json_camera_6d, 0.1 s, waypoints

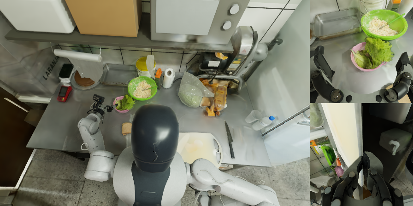R 296 500 1047, 5 -41 91, -6 91 41, 0. L -331 -15 1068, 33 -64 69, 94 31 -15, 121. Camera 1167, 1 -51 -86
{"right": {"position": [0.296, 0.500, 1.047], "rotation": [0.997, 0.071, -0.020, -0.056, 0.911, 0.409], "gripper": 0.000}, "left": {"position": [-0.331, -0.015, 1.068], "rotation": [0.117, -0.699, -0.705, 0.937, 0.313, -0.155], "gripper": 0.121}}

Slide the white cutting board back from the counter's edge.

{"right": {"position": [0.296, 0.503, 1.046], "rotation": [0.998, 0.064, -0.024, -0.049, 0.915, 0.401], "gripper": 0.000}, "left": {"position": [-0.331, -0.015, 1.068], "rotation": [0.117, -0.699, -0.705, 0.937, 0.313, -0.155], "gripper": 0.121}}
